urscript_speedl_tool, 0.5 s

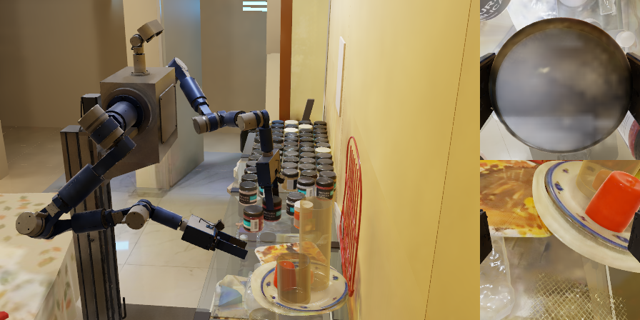R 5 755 1322, 92 38 -10, 1 -27 -96, 86. L 115 766 1669, 12 99 -4, -30 0 -96, 68. Camera 836, 0 34 94, 100 0 0

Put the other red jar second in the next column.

speedl(in_tool([0.000, 0.000, 0.000, 0.00, 0.00, 0.00]), a=5) # right
rq_move(0) # right
speedl(in_tool([-0.064, -0.205, -0.036, -0.11, 0.01, 0.79]), a=5) # left
rq_move(110) # left
